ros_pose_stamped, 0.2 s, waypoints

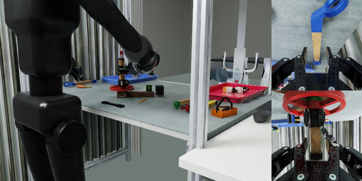R 405 13 128, 20 93 -31, -97 22 4, 46. L 466 497 46, 52 7 -85, -13 99 0, 44. Camera -503 -952 289, 71 68 -19, 69 -72 -1
right_pose: {position: {x: 0.4046, y: 0.0128, z: 0.1277}, orientation: {x: -0.495, y: 0.640, z: 0.378, w: 0.450}}
right_gripper: {position: 0.0456}
left_pose: {position: {x: 0.4657, y: 0.4972, z: 0.0463}, orientation: {x: -0.064, y: 0.959, z: 0.017, w: 0.274}}
left_gripper: {position: 0.0437}

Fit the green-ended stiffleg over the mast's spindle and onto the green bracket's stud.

right_pose: {position: {x: 0.4024, y: -0.0140, z: 0.1332}, orientation: {x: -0.498, y: 0.642, z: 0.372, w: 0.449}}
right_gripper: {position: 0.0464}
left_pose: {position: {x: 0.4658, y: 0.4971, z: 0.0465}, orientation: {x: -0.064, y: 0.959, z: 0.017, w: 0.274}}
left_gripper: {position: 0.0439}
